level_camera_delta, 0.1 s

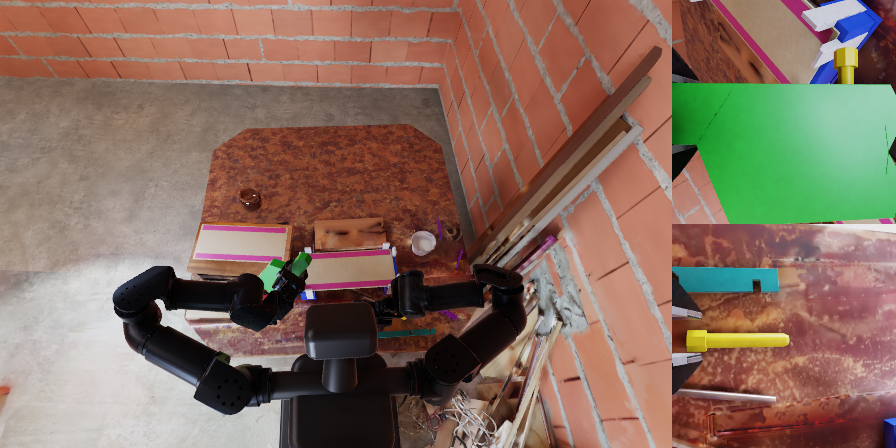R 112 1304 336, -34 94 1, 1 -1 100, 27. L -134 1065 446, 14 57 81, -79 -43 44, 40. Camera 1328, -1 87 50, 100 1 0

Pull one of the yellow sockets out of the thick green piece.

R504470502501500500501 L500500500500500500460
